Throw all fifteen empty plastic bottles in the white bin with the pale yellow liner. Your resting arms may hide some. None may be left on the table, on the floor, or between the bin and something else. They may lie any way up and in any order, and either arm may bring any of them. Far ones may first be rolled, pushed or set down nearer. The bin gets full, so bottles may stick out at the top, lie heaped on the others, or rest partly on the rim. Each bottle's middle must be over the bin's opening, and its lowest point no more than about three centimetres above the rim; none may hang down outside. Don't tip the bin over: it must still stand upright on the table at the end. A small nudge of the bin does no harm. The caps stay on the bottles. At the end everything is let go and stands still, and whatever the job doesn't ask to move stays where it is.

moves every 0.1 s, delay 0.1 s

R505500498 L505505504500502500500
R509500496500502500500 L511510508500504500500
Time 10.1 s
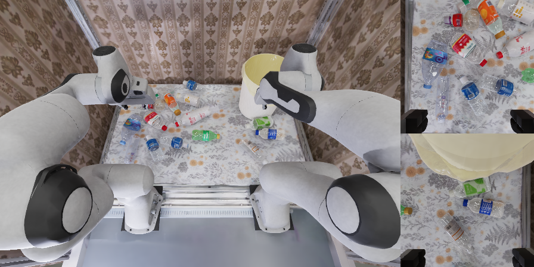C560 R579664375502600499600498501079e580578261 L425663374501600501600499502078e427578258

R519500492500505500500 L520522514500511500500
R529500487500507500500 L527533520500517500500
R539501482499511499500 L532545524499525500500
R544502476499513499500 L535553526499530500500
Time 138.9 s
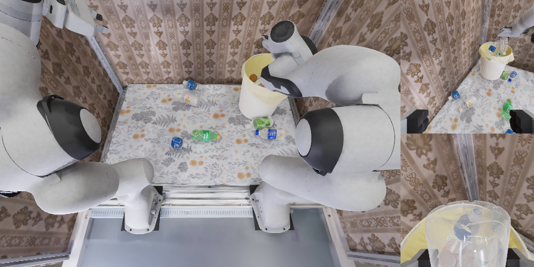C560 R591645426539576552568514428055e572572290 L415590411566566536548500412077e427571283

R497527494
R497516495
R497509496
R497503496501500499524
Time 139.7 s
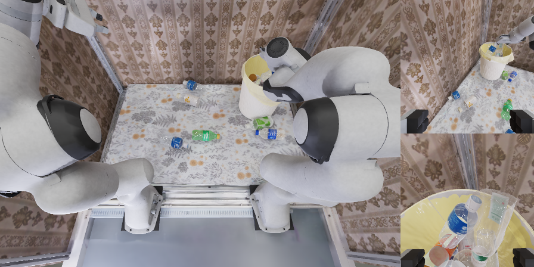C560 R590654426539576552568515428079e572572294 L415590411566566536548500412077e427571283

R498497495
R498497495
R499497495
R500497495
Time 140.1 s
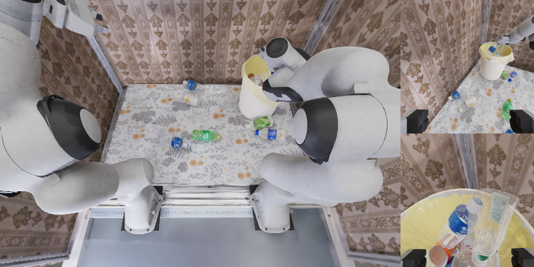C560 R590654426539576553568515428077e571572294 L415590411566566536548500412077e427571283

R500497496
R500498497
hold
hold
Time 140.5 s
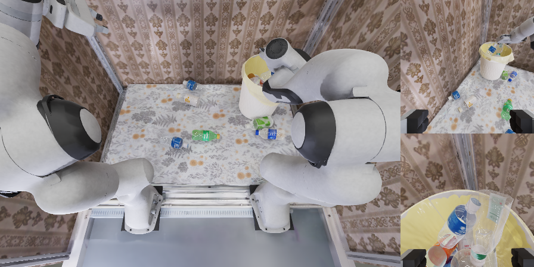C560 R590653425540575553568515428077e570572292 L415590411566566536548500412077e427571283

hold
R500501502
R500501502
R500501502
R500501502
R500501502
R500501502
R500501502
R500501502
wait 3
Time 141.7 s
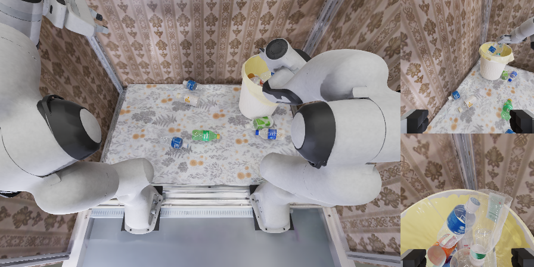C560 R590653424540575553568515428077e570572292 L415590411566566536548500412077e427571283

hold
hold
hold
hold
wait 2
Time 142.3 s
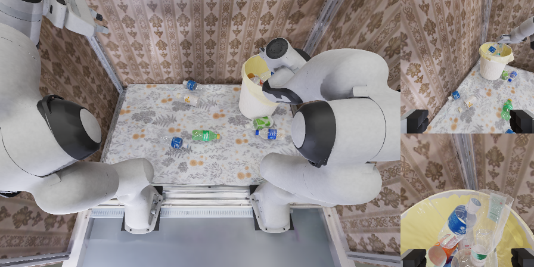C560 R590653425539575553568515428077e571572292 L415590411566566536548500412077e427571283

R497493496498497498500
R494485492496494497500
R487473484491488493500
R481463475487483490500
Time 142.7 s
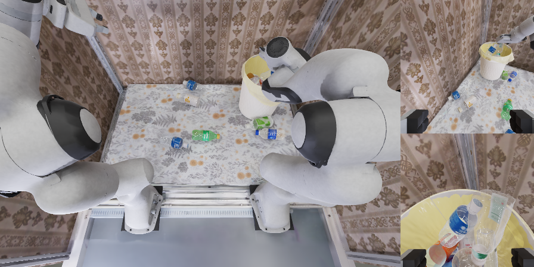C560 R589652425538576553570514430077e571572291 L415590411566566536548500412077e427571283

R473463463482478486500
R466466454479474484500
R463481450477471484500
R463495449476469484500
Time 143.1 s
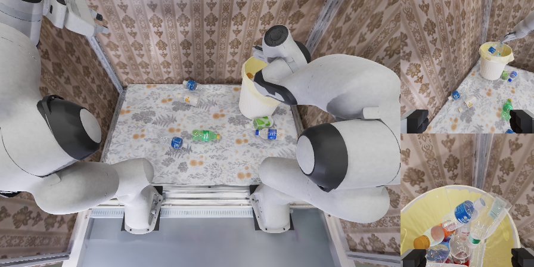C560 R580641417537580547585491449077e571573280 L415590411566566536548500412077e427571283

R466510451475469484500
R470521454474469483500
R473527459474469483500
R476530463474469484500
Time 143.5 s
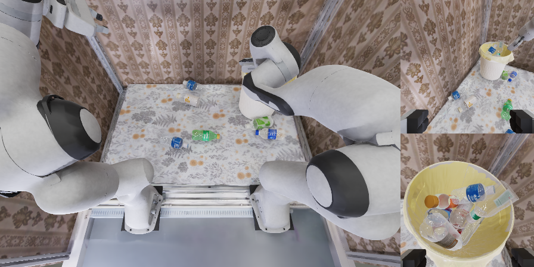C560 R569645406537584539593467482077e574574273 L415590411566566536548500412077e427571283

R478532466474468484500
R479533469474468484500
R479535472473468483500
R480536475473469483500
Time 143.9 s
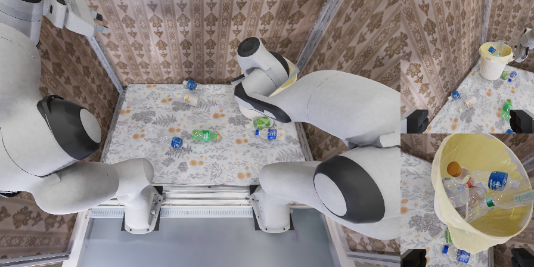C560 R562653399539586532588454515077e576574273 L415590411566566536548500412077e427571283

R481537478473469482500
R482537480474468482500
R484538482474467481495
R485539483474467481495
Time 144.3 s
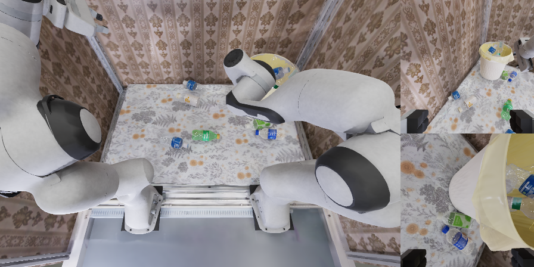C560 R555664393544587523570451552076e576573280 L415590411566566536548500412077e427571283

R486541485475468481491
R487542487475468481494
R489544489475468480492
R490545491474467480500
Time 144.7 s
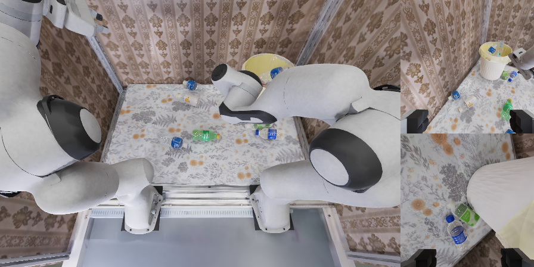C560 R550677388551584518541457581057e574572290 L415590411566566536548500412077e427571283

R492548494474468480500
R493551498475468481500
R497550503477471482500
R501549506479473483500
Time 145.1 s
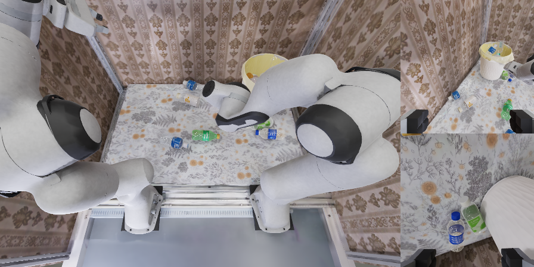C560 R548691385559579517507475596059e570572303 L415590411566566536548500412077e427571283

R507543510482477485500
R510537513485481487500
R513528514488485489500
R515520515491488491500
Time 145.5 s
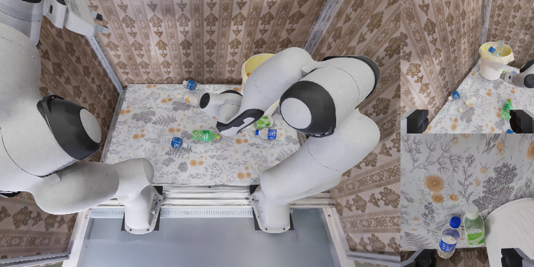C560 R549705386564575517483492598059e567576318 L415590411566566536548500412077e427571283

R514511513494491492500
R512506511496493494500
R509501509498495495500
R507498507499496495500
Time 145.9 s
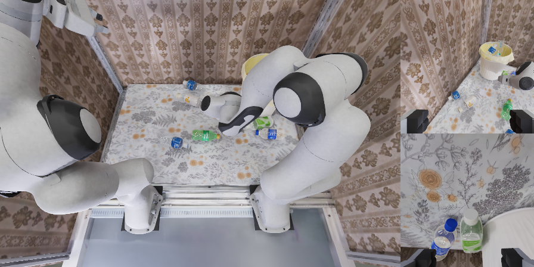C560 R551710389566573517477499597059e566578325 L415590411566566536548500412077e427571283

R507496506499497496500
R507496505499497496500
R507496505499497496500
R507496504500497496500
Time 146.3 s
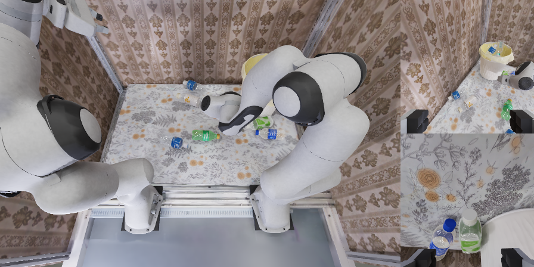C560 R551711389566573517476499597059e566579326 L415590411566566536548500412077e427571283

R506496504500498496500
R503497502500499497500
R501498501
hold
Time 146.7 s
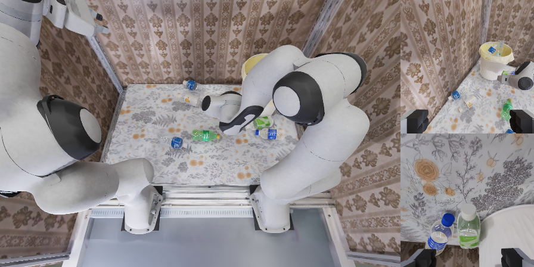C560 R553710390568571518474500597059e566579326 L415590411566566536548500412077e427571283

hold
hold
hold
hold
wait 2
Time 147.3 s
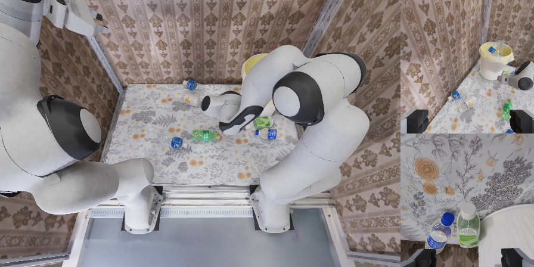C560 R553709390569570518474501596059e566579326 L415590411566566536548500412077e427571283

hold
hold
R505509501
R510517502
R517529504
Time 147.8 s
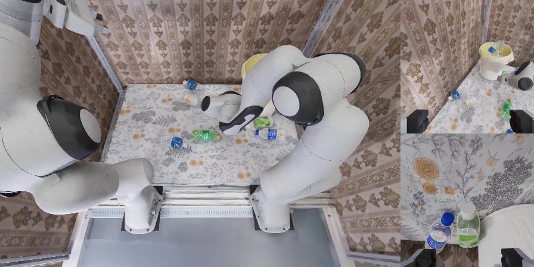C560 R553710390569570518473501596059e566579327 L415590411566566536548500412077e427571283

R521540505
R523548505501502503500
R523551506501502504500
R520547506500502504500
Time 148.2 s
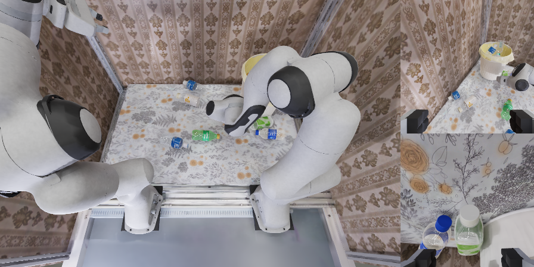C560 R561721392571568519473502596059e566584335 L415590411566566536548500412077e427571283

R516541506500502504500
R511532505501502504500
R506524504502502505500
R502517503502502505500
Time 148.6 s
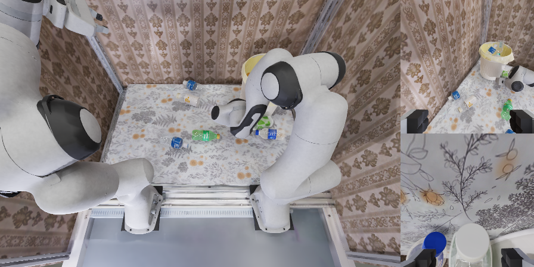C560 R566730393571568518473503596059e566589343 L415590411566566536548500412077e427571283

R500511502501502505500
R499507501501502505500
R498505501501501505500
R498504500501501505495
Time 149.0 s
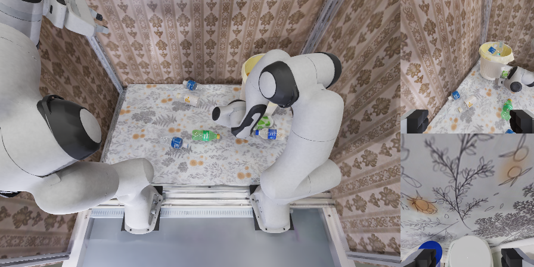C560 R567732394571568518473503596059e566591345 L415590411566566536548500412077e427571283

R499504499501501504495
R499504499501501504491
R499503499501501504491
R499502498501501503491
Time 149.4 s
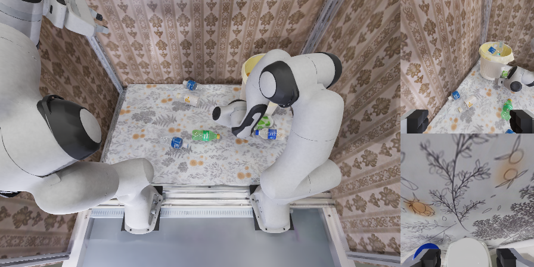C560 R567733394570569518474502596045e566591345 L415590411566566536548500412077e427571283

R499501498501501501491
R499499497500500500491
R498499497500500500491
R499499498500500500491
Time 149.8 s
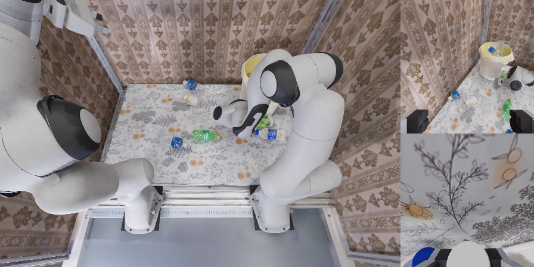C560 R567734394569571518475500597030e567591346 L415590411566566536548500412077e427571283

R499499498500500500495
R500498499500500500495
R500498499500500500495
R501498499500500499506
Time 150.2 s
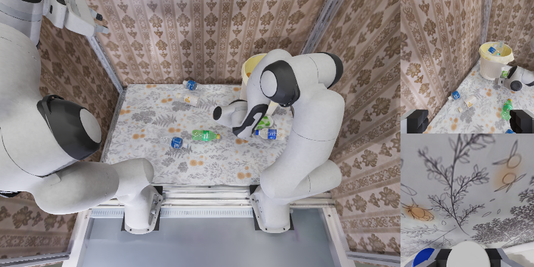C560 R567734394568571518474500597029e567591346 L415590411566566536548500412077e427571283

R501498499
R501498499
R501498499
R501498499
R501498499
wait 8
R494492497
R488485493
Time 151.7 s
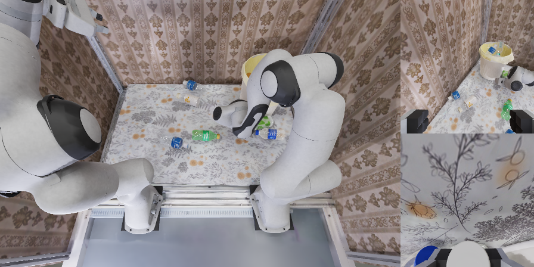C560 R567733394569570518474500597029e567590345 L415590411566566536548500412077e427571283

R477469486500501501500
R468455481500502502500
R460438477500505504500
R456426474500507507500
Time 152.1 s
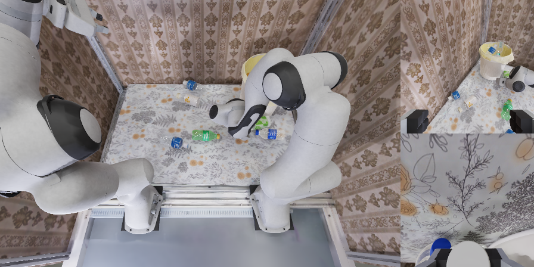C560 R560726390568571516478499598029e566586339 L415590411566566536548500412077e427571283

R455418475500510509500
R457415477500511511500
R461414482501513512500
R463414486501514513500
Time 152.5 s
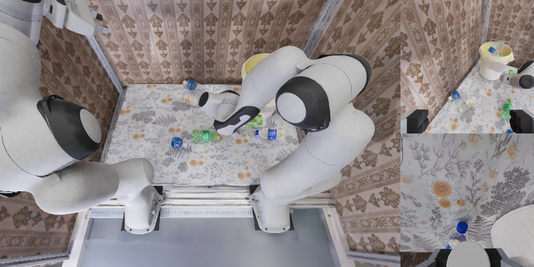C560 R546704383563577508491496600029e567576319 L415590411566566536548500412077e427571283

R466414492501515515500
R465414499500516516500
R468413507500516516500
R470414514500517516500
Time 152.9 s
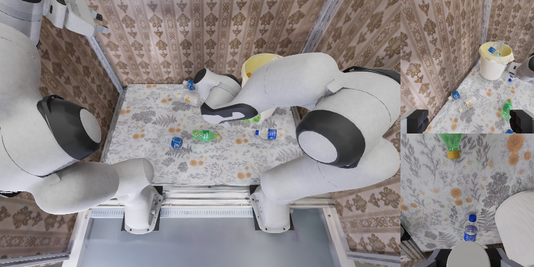C560 R536679380554584500511493599029e570572299 L415590411566566536548500412077e427571283

R476415524500517517500
R482416532499516517500
R492418543499515516500
R499421551498515516500
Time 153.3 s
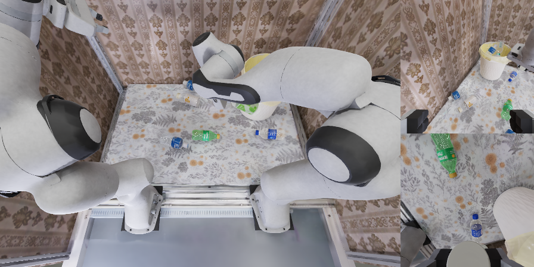C560 R529653384541591494530493595029e573571292 L415590411566566536548500412077e427571283

R511428561498513515500
R518435568498512513500
R531451575497507510500
R540464579496503507500
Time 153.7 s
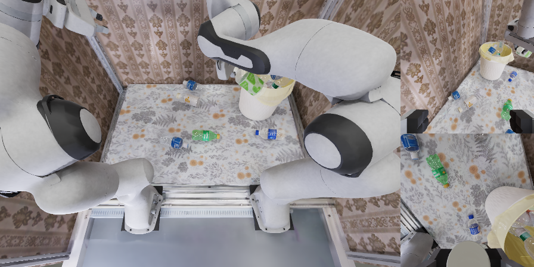C560 R534630398528596492545495589029e574571296 L415590411566566536548500412077e427571283

R550490579496500505500
R557509577496499503500
R557537567497498501500
R552556559498497501500
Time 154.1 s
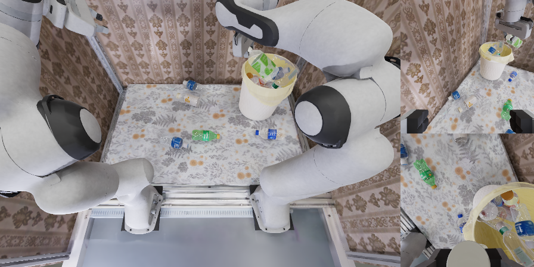C560 R549625416523596488549499587029e574573309 L415590411566566536548500412077e427571283

R539567546499496501500
R528570534500496501500
R517564523501496500500
R511555516502496500500
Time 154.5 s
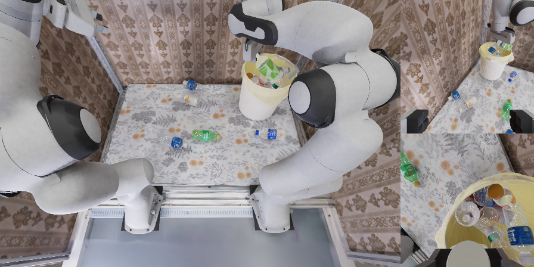C560 R561644428522596485550502587029e575575320 L415590411566566536548500412077e427571283

R508542511502496500500
R507532510503497500500
R506522509503497500500
R506516509503498500500
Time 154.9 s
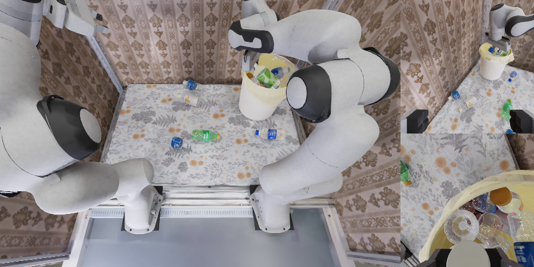C560 R562656429523596485548503588029e575577323 L415590411566566536548500412077e427571283

R506510510503498500540
R506507510503498500540
R506506510503498500539
R506505510503498500517
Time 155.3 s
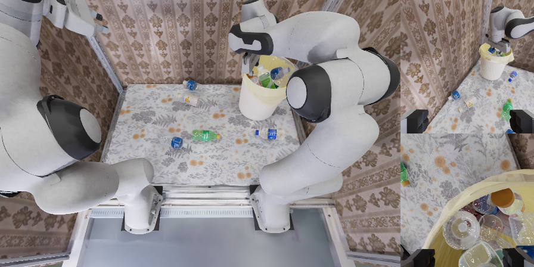C560 R562658429523596485548502588068e575577323 L415590411566566536548500412077e427571283

R506505510
R506505510
R505505508
R503504506
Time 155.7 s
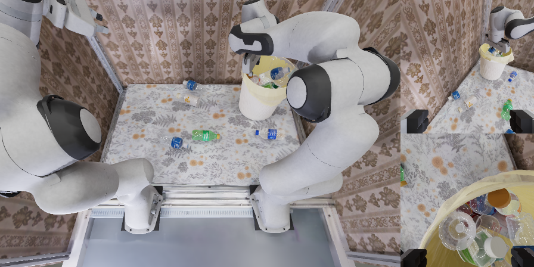C560 R563659430523597488547500588077e576577323 L415590411566566536548500412077e427571283

R501503504
R500501502
hold
hold
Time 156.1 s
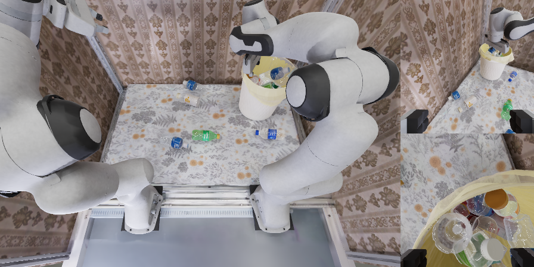C560 R563660431523597488546500589077e576577324 L415590411566566536548500412077e427571283

hold
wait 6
R497490497
R495482495499499501500
R488468482499497502500
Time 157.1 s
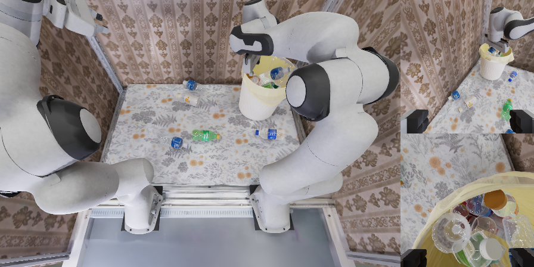C560 R563659432523597489546500589077e576577323 L415590411566566536548500412077e427571283

R481457468499496503500
R469451448500494505500
R460449433500492506500
R452462420501490507500
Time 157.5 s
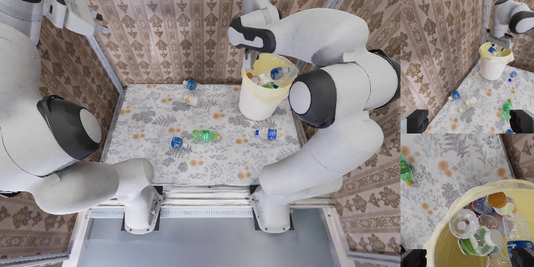C560 R558648426521597490542500591077e575575316 L415590411566566536548500412077e427571283

R448475413501488507500
R445499414501488508500
R444517417501487508500
R445539430501487509500
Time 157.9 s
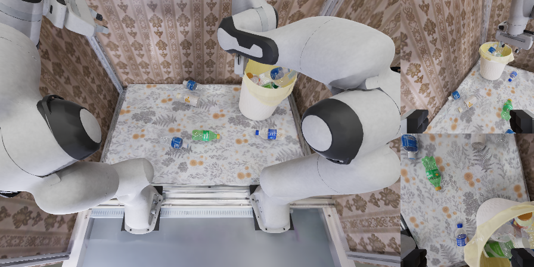C560 R542639406515599494530501595077e575571298 L415590411566566536548500412077e427571283

R446554441502487509500
R448566452502488509500
R450573460502489508500
R452576467501490508500
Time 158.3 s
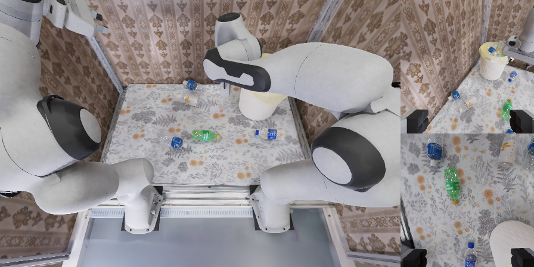C560 R524652390508600498516500599077e575571289 L415590411566566536548500412077e427571283

R453578472501491507500
R454581477500494506500
R454583480499496505500
R457579484498500504500
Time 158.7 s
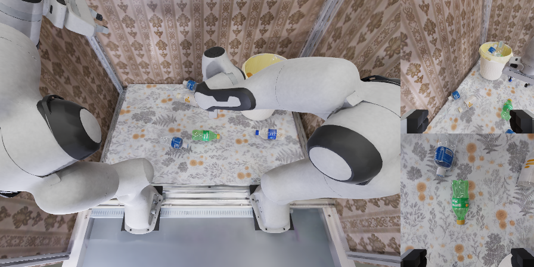C560 R510674382503600502504498600077e572572294 L415590411566566536548500412077e427571283

R461575487498502502500
R468564491498503501500
R473556493498503500500
R479543496499504500500
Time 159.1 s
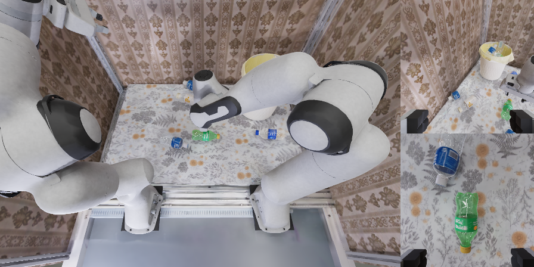C560 R500694378501600501501499600077e566574309 L415590411566566536548500412077e427571283

R482534498499504500500
R487523499499504501500
R490517499500503501500
R494510499500503500500
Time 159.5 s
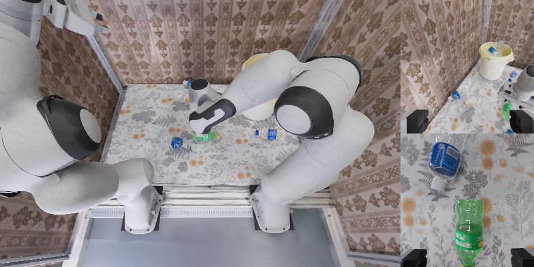C560 R496704377500600500502500600077e563577318 L415590411566566536548500412077e427571283

R496507499500503500500
R496504499500504500500
R497504498500504500500
R497504498500504500500
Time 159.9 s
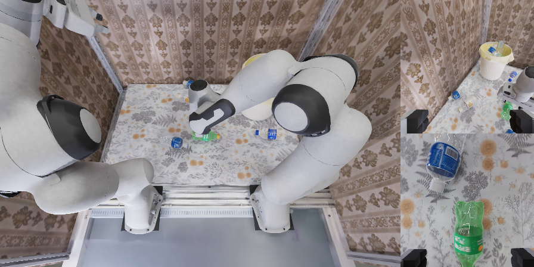C560 R496705378500600500502500600077e562577319 L415590411566566536548500412077e427571283

R497504498500503500500
R498504498
R499503499
R500502500
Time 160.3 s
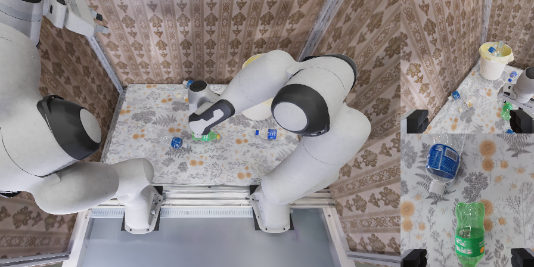C560 R495705377500600499504501600077e562578320 L415590411566566536548500412077e427571283

hold
hold
hold
hold
